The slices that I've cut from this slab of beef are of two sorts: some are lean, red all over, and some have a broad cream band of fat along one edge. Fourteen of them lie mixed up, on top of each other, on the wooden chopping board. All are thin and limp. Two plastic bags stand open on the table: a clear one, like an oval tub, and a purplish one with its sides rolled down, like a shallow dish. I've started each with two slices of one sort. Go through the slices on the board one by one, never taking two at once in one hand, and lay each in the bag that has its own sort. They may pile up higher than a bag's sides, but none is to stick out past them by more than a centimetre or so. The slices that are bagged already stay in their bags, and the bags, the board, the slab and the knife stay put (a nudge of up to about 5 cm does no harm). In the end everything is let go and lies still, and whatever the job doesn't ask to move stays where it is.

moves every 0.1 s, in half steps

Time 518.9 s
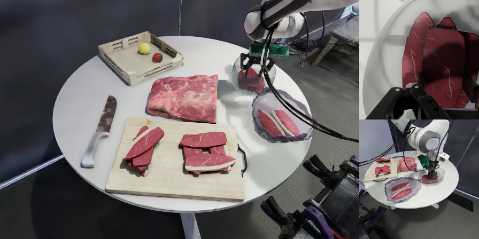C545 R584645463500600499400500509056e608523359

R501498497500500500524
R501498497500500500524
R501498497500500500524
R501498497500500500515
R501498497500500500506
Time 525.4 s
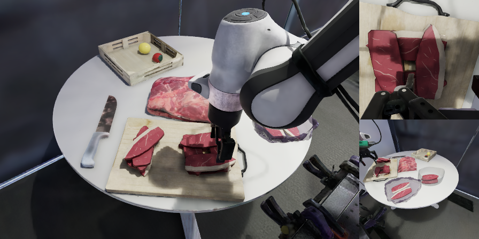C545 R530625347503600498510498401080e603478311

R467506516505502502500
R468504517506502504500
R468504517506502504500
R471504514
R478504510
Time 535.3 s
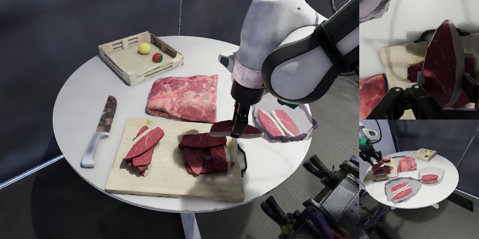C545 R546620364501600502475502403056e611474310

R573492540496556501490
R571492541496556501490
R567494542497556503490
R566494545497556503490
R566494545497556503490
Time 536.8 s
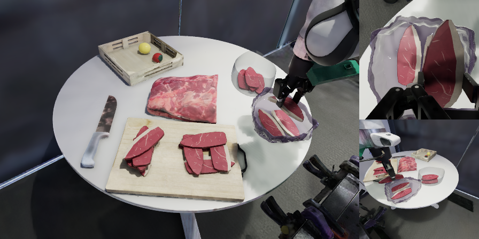C545 R590620392502600499405502469056e621473314

R536572549499520503490
R525588548499512503490
R510596541499506503490
R499594534
R493584528
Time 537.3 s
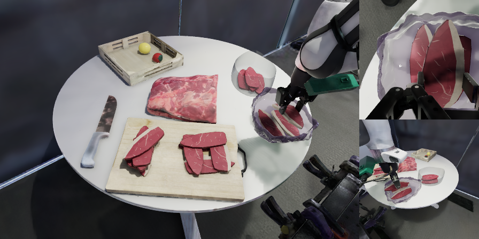C545 R597633395502600499403502478056e618478324

R488562525
R487550524
R487542524
R489540523
R488540521
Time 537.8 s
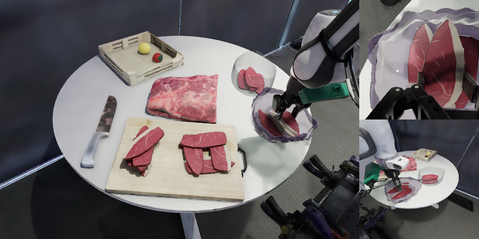C545 R597640396502600498403502478056e616483330

R490538520
R489538518
R489538518
R489536518
R489530518
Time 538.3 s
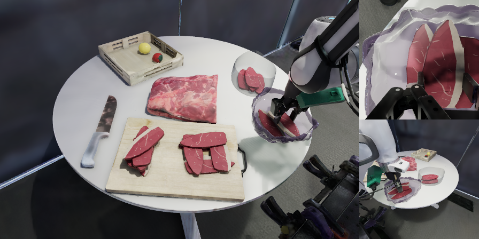C545 R597643396502600498403502478056e615485333

R489524518
R489520518
R489518518
R493516515
R496512512
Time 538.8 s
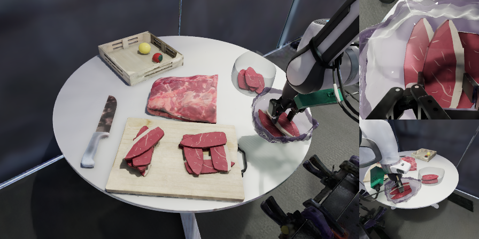C545 R595646398501600499403501477056e614487335

R498508507
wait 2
R499496498
R499496496
R501496496
R501496496
R501496497
R501496497
R501496497
R501496497
R501496497
R501496497
R501496497
R501496497
R501496496
R501496496
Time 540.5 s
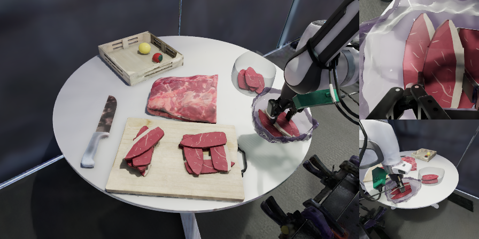C545 R595646399501600499403500476056e614488336

R501498496
hold
hold
hold
hold
hold
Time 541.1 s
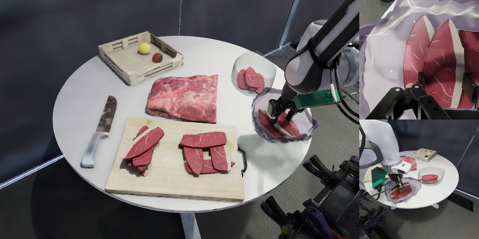C545 R595646398501600499403500476056e614487336

R500500500500500500524
R500500500500500500524
R500500500500500500524
R500500500500500500515
R500500500500500500506
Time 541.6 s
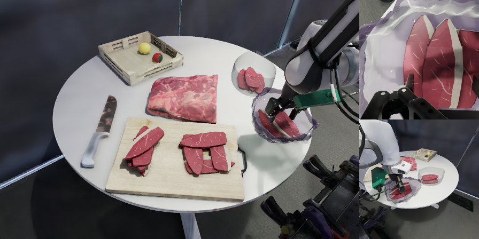C545 R595646398500600499403500476080e614487336

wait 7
R500488500
R500476500
R499450498
R499428496
R492412490497498499500
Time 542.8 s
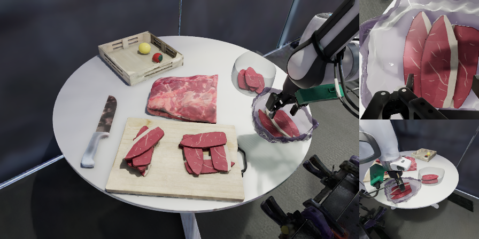C545 R594640399499600500403499476080e615484332

R487402486497496499500
R473408478497484497500
R464416470497476497500
R452434466498464494500
R443448463498454494500
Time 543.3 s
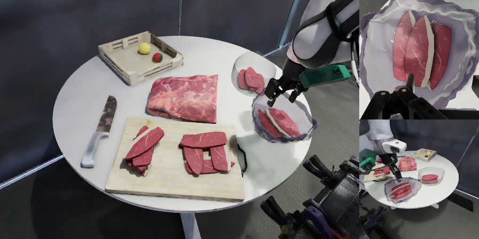C545 R586625396499600501406499465080e618476320

R434466461496446495500
R430480463496442495500
R429490465498442494500
R430496469498442494500
R427498472498442494500
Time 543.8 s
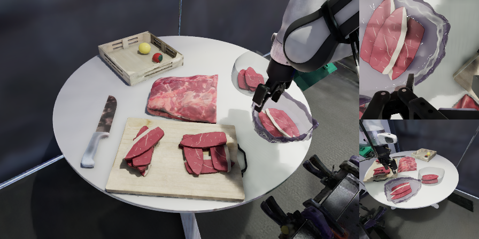C545 R571621388499600500424499435080e616475316

R424498475499442496500
R421500479498440494500
R421502481498440494500
R420504483498442494500
R416510484498442494500
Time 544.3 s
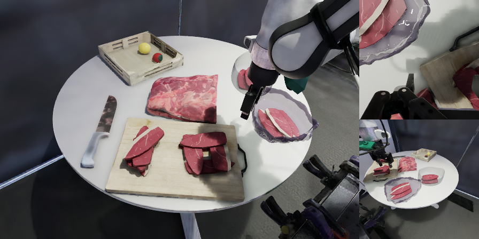C545 R555620380498600501451500413080e613475314

R416512484498442494500
R414516485498442494500
R413518486498442494500
R413518488498442494500
R438518498498458494500
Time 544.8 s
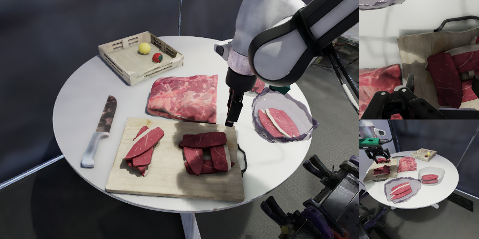C545 R540620373498600501483501401080e609477316

R442520499498460494500
R448520501498462494500
R449520501498464494500
R459518504498472494500
R464522506498476494500
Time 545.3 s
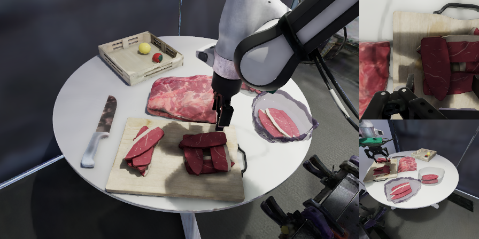C545 R532621370498600500503500400080e605479318

R468524507498478494500
R471526508498480494500
R473526507498482494500
R475524507500484494500
R475524508500484494500
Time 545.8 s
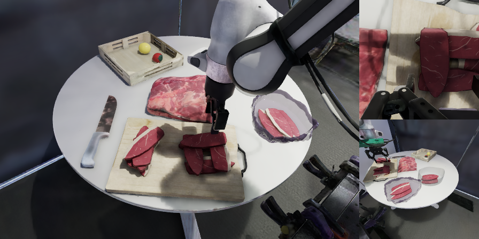C545 R528623369499600500512500401080e603481319

R475522508500484494500
R478520510498486494500
R484518510498490494500
R489516512499492496500
R492514513499494496500
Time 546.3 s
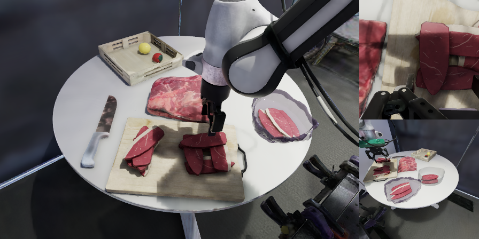C545 R526624368499600500517500401080e602482320

R494514513501494496500
R492514513501494496500
R493512511
R494510508
R498506505
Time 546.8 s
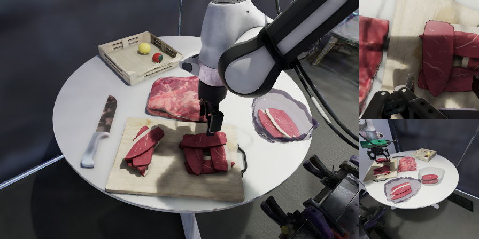C545 R525626370500600500519500402080e601484322

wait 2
R503496501
R504496499
R504496499
R504496499
R504496499
R504496499
R504496499
R504496499
R504496499
R504496499
R503498497
R503498497
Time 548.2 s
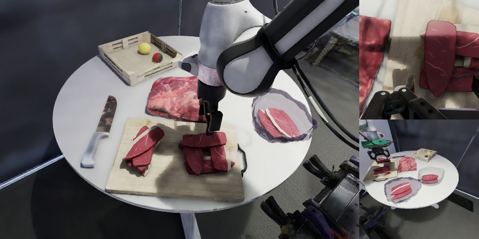C545 R525626370501600500519500402080e600484322

R503500497
R503500497
hold
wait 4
R502522499
R506544498
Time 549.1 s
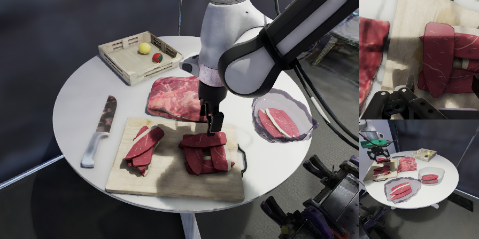C545 R526626370502600500520500402080e600484322

R504542499
R496552501
R491556503499500504500
R487558505
R486550507
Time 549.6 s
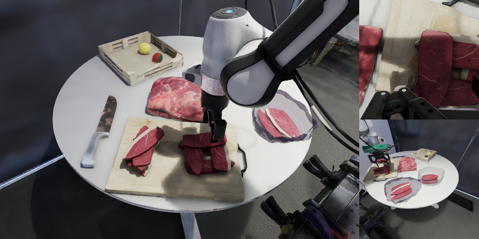C545 R528632368503600499520498402080e599486324

R484546508
R482540508
R482538508
R480538509
R480538509
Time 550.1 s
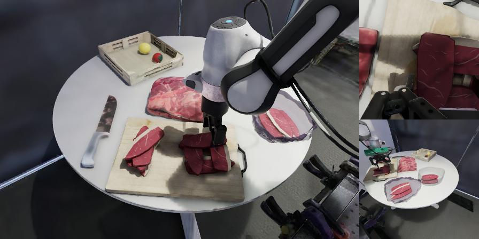C545 R529637368503600499521498402080e597488326

R481538511
R479536512
R479530512
R477526512
R477522512
